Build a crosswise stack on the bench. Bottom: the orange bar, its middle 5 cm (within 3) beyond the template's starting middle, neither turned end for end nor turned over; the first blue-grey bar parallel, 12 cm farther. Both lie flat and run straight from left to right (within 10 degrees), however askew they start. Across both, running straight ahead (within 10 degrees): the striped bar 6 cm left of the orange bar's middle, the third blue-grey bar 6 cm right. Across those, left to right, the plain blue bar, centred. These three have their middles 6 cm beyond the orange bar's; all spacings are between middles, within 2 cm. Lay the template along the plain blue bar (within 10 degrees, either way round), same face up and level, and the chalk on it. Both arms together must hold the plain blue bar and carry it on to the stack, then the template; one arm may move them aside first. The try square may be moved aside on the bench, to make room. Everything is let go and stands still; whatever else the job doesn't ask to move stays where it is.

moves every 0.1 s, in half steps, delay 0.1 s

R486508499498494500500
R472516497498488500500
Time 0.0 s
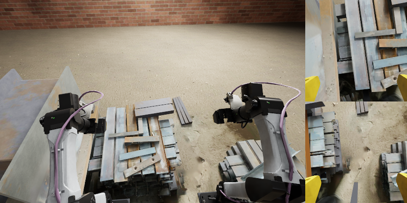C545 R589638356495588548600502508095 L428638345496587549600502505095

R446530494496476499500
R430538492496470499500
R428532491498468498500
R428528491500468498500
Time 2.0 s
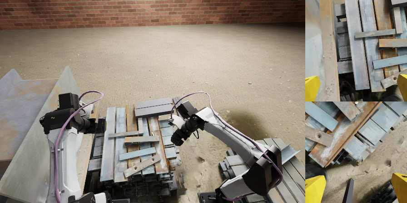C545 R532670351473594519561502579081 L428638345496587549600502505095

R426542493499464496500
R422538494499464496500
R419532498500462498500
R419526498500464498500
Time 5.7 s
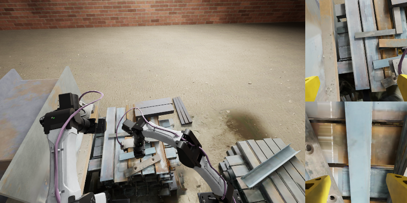C545 R476702345485599495478501597069 L428638345496587549600502505095

R498496502
hold
hold
hold
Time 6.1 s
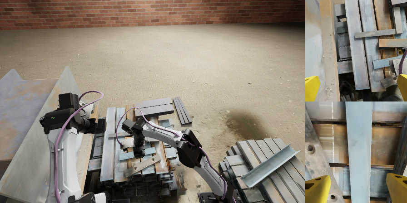C545 R475701345484599495477502597069 L428638345496587549600502505095

R495522503
R493540503
R491542503
R496546501
R496544501
R498542500
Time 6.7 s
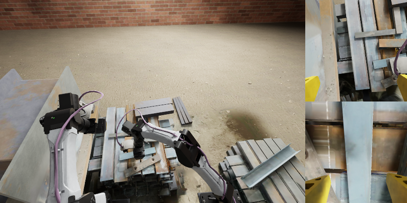C545 R475706345485599494477502597069 L428638345496587549600502505095

R498538502
R498532500
R496528501
R498528500
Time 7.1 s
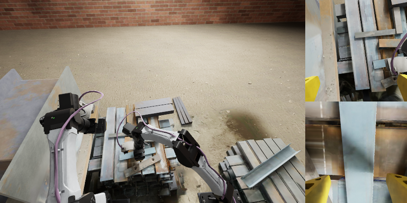C545 R475710346485599495477502597069 L428638345496587549600502505095

R500530500
R502532498
R500526498
R500520498
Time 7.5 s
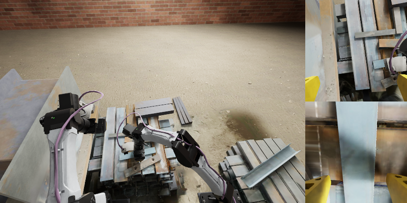C545 R474713346484599495477502597069 L428638345496587549600502505095

R500516498
R502514498
R503514496
R505512497
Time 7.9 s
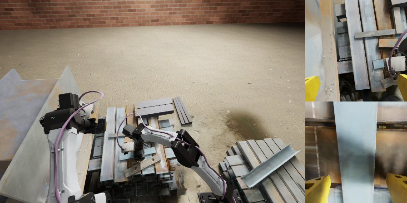C545 R474714346484599495477501597069 L428638345496587549600502505095

R503510496
R505510495
R505510495500502498460
R505510495500502498460
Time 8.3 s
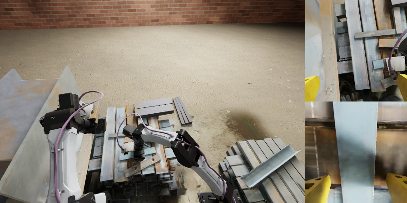C545 R474714346483598495477501597060 L428638345496587549600502505095

R507506493498502498460
R509506494498502498462
R509506494499500496462
R509506494499500496462
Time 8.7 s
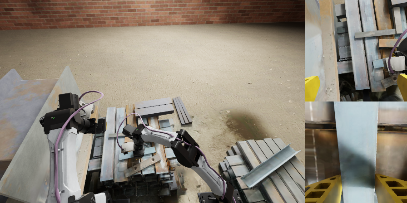C545 R473714346483598496477500597039 L428638345496587549600502505095

R509488496
R509468494
R509436494
R507404495
R503392496
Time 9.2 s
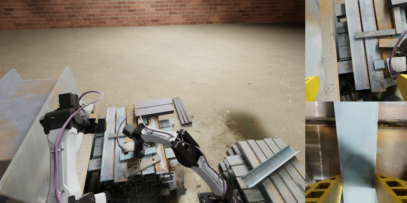C545 R475712345485599494477503597039 L428638345496587549600502505095

R503394494504498503490
R525424464502488500490
R540438438502478502490
R536442437503478505490
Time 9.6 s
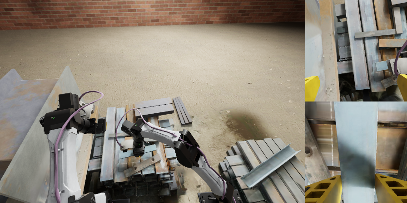C545 R477705343488599492476505597039 L428638345496587549600502505095

R523436437506474511490
R515436442509472518490
R515444448509474518490
R509450463507480518490
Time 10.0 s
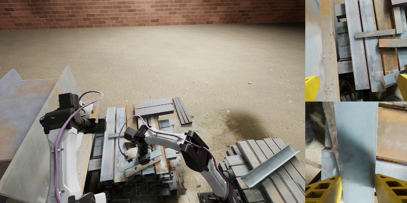C545 R484703331493599489464508593039 L428638345496587549600502505095

R493456482507486518490
R486482498507492518490
R487500502507494516490
R487506502508496514490
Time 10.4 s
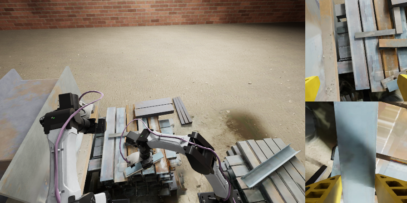C545 R486705327492599489457507590039 L428638345496587549600502505095

R483500503507498516490
R479494506507498516490
R481494507506498513490
R483492505506498511490
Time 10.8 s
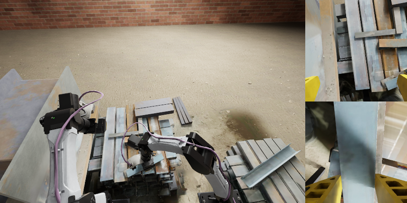C545 R486710327490599489457505590039 L428638345496587549600502505095

R485494503504498511490
R489498502503498509490
R489498502503498507490
R491502503503500507490
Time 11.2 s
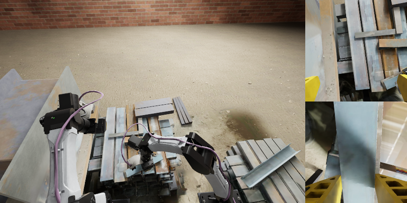C545 R485711327488599490456503590039 L428638345496587549600502505095

R494500501
hold
R500496500
R502496500
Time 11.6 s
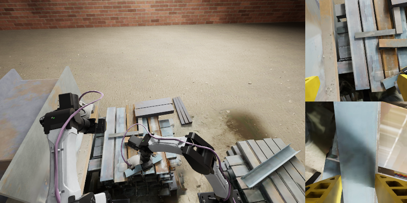C545 R484712327485598490456502590039 L428638345496587549600502505095

R504494501
R504494501
R504494501
R504494501
R504494501
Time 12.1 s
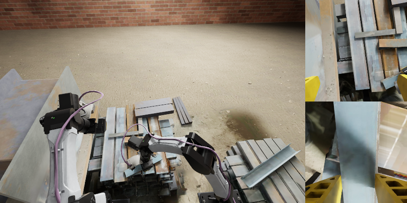C545 R484712327485598491456502590039 L428638345496587549600502505095

R502496500
R502496500
R502496500
R502496500
R502496500
R502496500
R502496500
R502496500
R502496500
R502496500
hold
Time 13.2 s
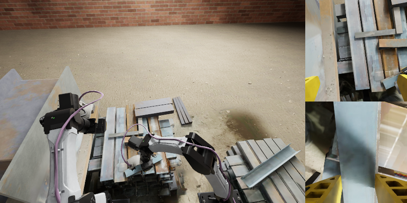C545 R484712327485598491456501590039 L428638345496587549600502505095

hold
hold
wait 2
R498498502500500500521
R498498502500500500521
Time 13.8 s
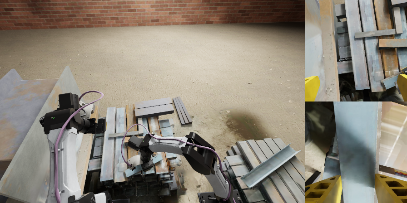C545 R485712327486599491456502590040 L428638345496587549600502505095

R498498502500500500519
R491498503
R489496504
R489496504
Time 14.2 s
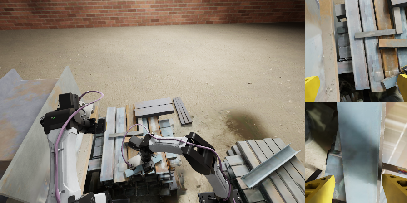C545 R486712327488599491456503590058 L428638345496587549600502505095

R489498504501500506500
R491500503499500508500
R496500501493504517500
R500500500490506525500
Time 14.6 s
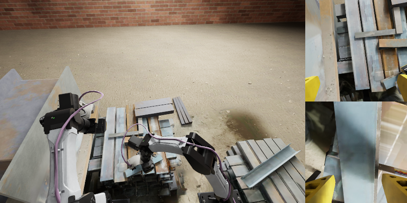C545 R484711327484598491456501590058 L428638345496587549600502505095

R503502496485506526500
R500502502487508528500
R493504503490504521500
R494504499491502515500
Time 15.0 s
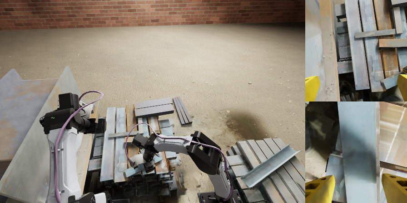C545 R486711327475596487458501591058 L428638345496587549600502505095

R492504497494500509500
R498506498495500505500
R503508496
R505508497
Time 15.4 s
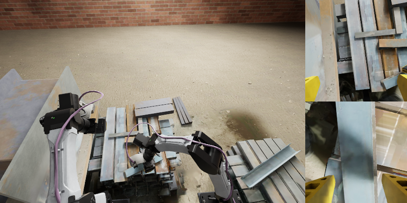C545 R485711327471595486458500591058 L428638345496587549600502505095

R507508497
R504504499
hold
hold
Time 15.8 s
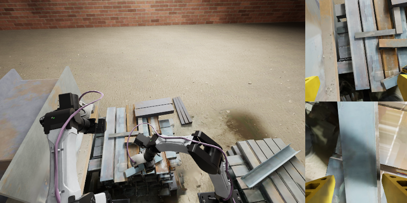C545 R485712327470594485459502591058 L428638345496587549600502505095

hold
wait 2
R500506500500500500508
R500512500500500500508
R500514500
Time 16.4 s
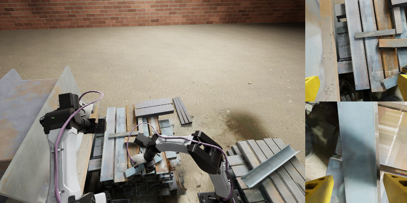C545 R485712327470594485459502591064 L428638345496587549600502505095

R500512500
R500510500
R500510500
R502510498
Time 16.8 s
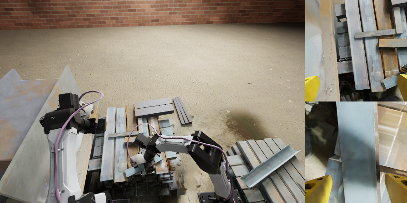C545 R485712327469594485459501591066 L428638345496587549600502505095

R502510498
R502510498
R502508498
R502508500
R502508500
R502508498
R502508498
R502506500
R502504500
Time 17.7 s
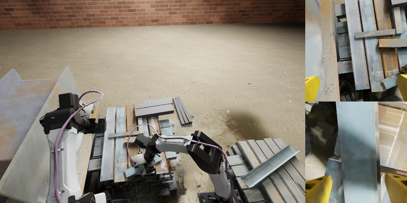C545 R485713327470594485459501591066 L428638345496587549600502505095

hold
hold
hold
R500500500500500500460
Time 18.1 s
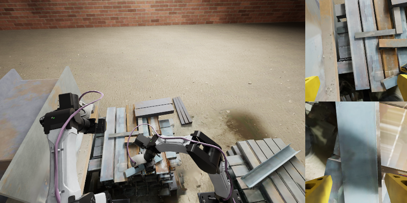C545 R485713327470594485459502591066 L428638345496587549600502505095

R500500500500500500460
R500500498500500500460
R500500498500500498461
R500500498500500498461
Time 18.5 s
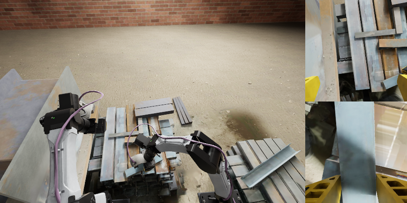C545 R485713327469594485459501591040 L428638345496587549600502505095

R500500498500500498461
R500484498
R500470498
R502436500
R500404502
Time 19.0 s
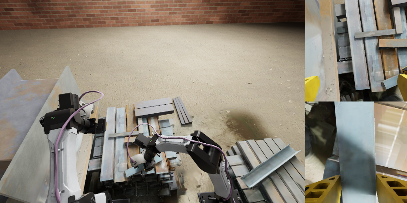C545 R486713327471594484459503591040 L428638345496587549600502505095

R479382502504510503490
R455368502506518509490
R423382500510532514490
R404402491510542514490
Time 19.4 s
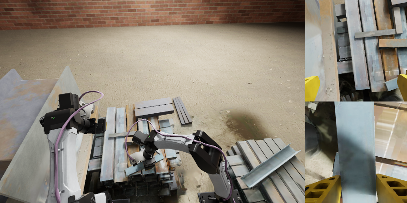C545 R485705327476596483464507593040 L428638345496587549600502505095

R421426490508536514490
R418450491504542511490
R415466497505550507490
R424468505506542509490
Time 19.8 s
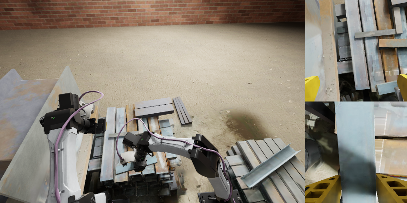C545 R473699323473596490483506598040 L428638345496587549600502505095

R412458503508546512490
R403448499510548514490
R409444506511542516490
R406448501511544518490
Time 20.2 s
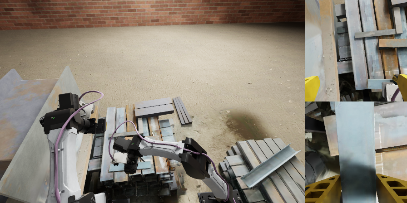C545 R464700321474597496500505600040 L428638345496587549600502505095

R411450500510550514490
R420450506510542514490
R424450505509540516490
R437450501508538512490
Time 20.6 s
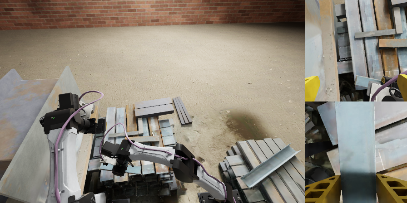C545 R453700320473596502518503598040 L428638345496587549600502505095

R450458505508530512490
R464472508510520514490
R486498508508512512490
R484510511510508514490
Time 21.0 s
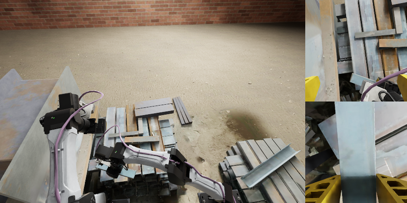C545 R448703318476597504530503595040 L428638345496587549600502505095

R471498513513506521490
R456462517513504527490
R465456516512504523490
R473460513511504518490
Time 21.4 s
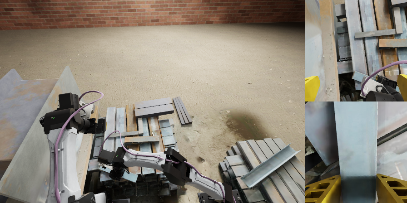C545 R449713318477597505531503595040 L428638345496587549600502505095

R476466512511504518490
R476472512511504518490
R476478512511504516490
R476478512510504514490
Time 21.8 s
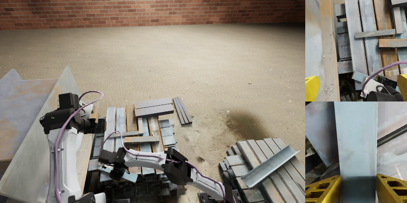C545 R449713318475597505531503595040 L428638345496587549600502505095

R476482512510504514490
R476488512510504514490
R476494512510504514490
R476496512510504514490
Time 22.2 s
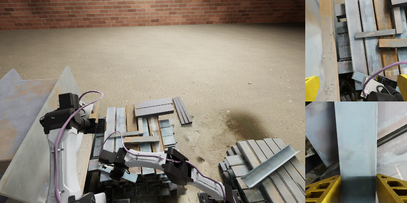C545 R449713318474596505531503595040 L428638345496587549600502505095

R476494512510504512490
R476494512510504512490
R476494512510504512490
R476494512510504512490
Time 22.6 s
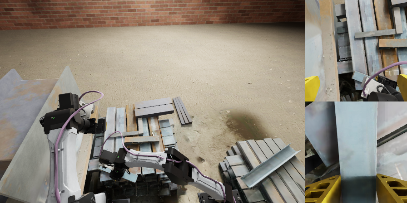C545 R449713318474596506531503595040 L428638345496587549600502505095

R476494512508504512490
R476494512508504512490
R476494512508502512490
R476494512510502512490
R476494512508502512520
R476494512508502512520
R476494512508502512518
R484494507507502507500
R491496504506502503500
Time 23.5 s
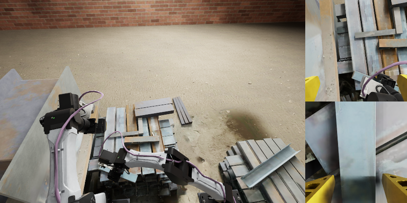C545 R446713320470595508532502595059 L428638345496587549600502505095

hold
R500486498
R501476496
R501450496
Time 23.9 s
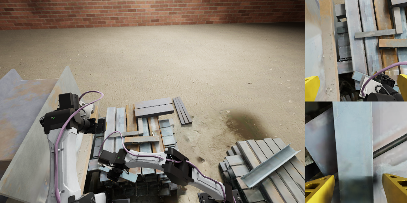C545 R446713320469594510533501595059 L428638345496587549600502505095

R500424498
R500404498
R507400497
R535408500497500493500
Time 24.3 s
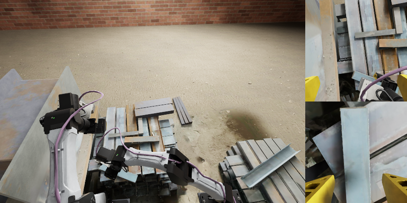C545 R444703321466594511533501595059 L428638345496587549600502505095

R558418506496502491500
R566438506496502489500
R571422511497502493500
R573408521
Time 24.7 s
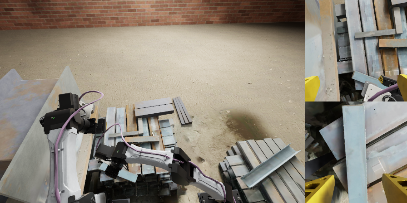C545 R448696320471595510533500594059 L428638345496587549600502505095

R582404529498502500500
R565420524
R566426520498500502500 L506506503498504500500
R572436515 L509512504498508500500
